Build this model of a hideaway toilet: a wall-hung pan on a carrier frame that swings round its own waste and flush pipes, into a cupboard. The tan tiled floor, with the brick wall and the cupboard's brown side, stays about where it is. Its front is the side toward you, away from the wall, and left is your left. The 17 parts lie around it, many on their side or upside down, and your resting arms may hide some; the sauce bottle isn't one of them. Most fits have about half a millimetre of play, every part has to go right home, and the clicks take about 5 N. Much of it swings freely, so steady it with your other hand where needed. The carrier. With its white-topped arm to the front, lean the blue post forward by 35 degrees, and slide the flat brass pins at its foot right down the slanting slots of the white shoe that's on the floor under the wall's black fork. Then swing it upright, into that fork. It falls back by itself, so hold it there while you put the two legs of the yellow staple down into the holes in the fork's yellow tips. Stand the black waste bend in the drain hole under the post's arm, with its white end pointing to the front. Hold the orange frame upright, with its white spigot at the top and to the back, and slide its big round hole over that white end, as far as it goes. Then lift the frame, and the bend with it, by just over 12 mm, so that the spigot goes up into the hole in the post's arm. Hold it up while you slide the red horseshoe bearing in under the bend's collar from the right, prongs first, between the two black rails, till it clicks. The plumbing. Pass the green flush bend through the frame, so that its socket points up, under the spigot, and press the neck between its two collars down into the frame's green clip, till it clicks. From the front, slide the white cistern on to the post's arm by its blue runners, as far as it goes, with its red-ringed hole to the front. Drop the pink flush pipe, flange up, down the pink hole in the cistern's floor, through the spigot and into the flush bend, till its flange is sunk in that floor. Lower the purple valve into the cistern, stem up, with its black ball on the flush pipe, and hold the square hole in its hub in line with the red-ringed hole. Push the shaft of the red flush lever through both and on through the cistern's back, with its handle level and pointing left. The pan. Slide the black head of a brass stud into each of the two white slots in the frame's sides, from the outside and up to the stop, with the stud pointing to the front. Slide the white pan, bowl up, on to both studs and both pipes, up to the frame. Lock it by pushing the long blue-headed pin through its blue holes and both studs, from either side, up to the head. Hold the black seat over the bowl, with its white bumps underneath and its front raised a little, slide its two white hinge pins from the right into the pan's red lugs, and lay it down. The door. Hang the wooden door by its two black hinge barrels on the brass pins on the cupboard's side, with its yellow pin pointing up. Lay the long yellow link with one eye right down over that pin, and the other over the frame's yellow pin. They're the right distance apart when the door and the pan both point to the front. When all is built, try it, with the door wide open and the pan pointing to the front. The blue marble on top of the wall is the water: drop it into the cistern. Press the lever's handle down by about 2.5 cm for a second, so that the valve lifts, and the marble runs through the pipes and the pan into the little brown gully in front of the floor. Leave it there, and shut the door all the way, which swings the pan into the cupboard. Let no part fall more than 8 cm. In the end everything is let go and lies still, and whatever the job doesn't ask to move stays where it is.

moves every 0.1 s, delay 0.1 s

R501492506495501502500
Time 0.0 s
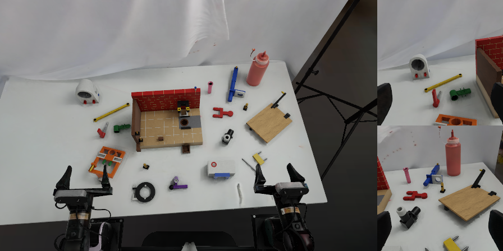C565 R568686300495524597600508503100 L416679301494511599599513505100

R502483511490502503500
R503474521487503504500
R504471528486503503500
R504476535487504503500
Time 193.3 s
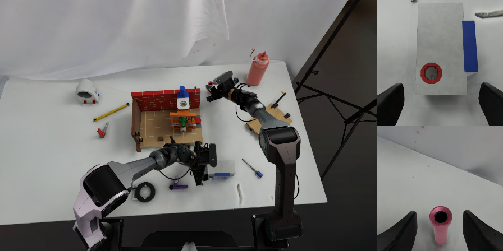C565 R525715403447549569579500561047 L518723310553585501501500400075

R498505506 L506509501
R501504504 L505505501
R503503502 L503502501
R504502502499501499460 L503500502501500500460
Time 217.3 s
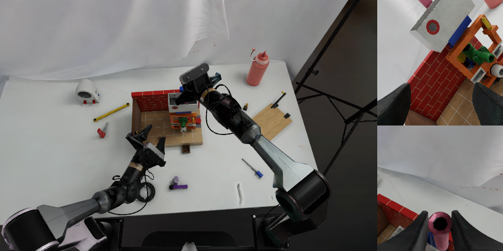C565 R496656366454545577585496553023 L470683332534522592562568461062

R488508482493500504490
R489511483493499504490
R489513483494499503490
R489515484494498502490
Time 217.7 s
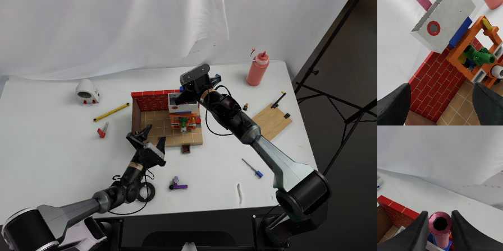C565 R496657366454545576585499552023 L470683333534522592562568461062

R489517484494499501490
R490518484494499500490
R490519485494499500490
R490518485493498500490
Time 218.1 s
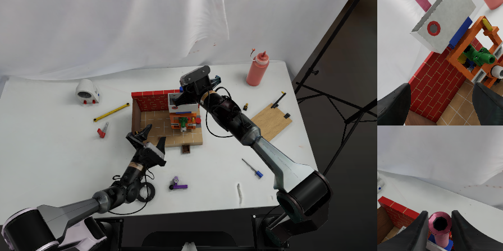C565 R496657365453543577585500552023 L470683333534522592562568461062

R490518485493498500490
R490518486493498499490
R490518486493499500490
R490518486493499500490
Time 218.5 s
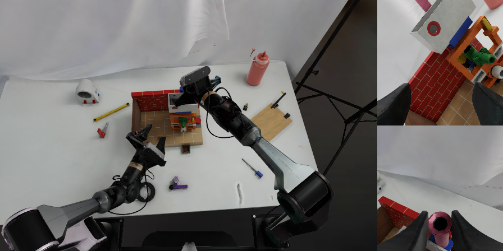C565 R496657365452543577585500553023 L470683333534522592562568461062

R490517487493499500490
R490517487493499499490
R490517487493499499490
R490516487493499499490
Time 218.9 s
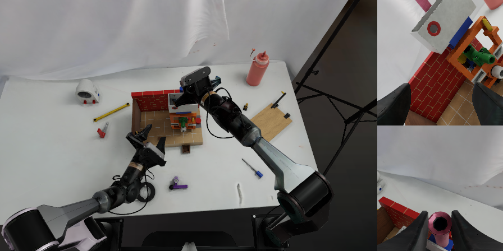C565 R496657365452543577585501552023 L470683333534522592562568461062

R490516487494498499490
R490516487494498499490
R490516487494498499490
R490516487493499499490
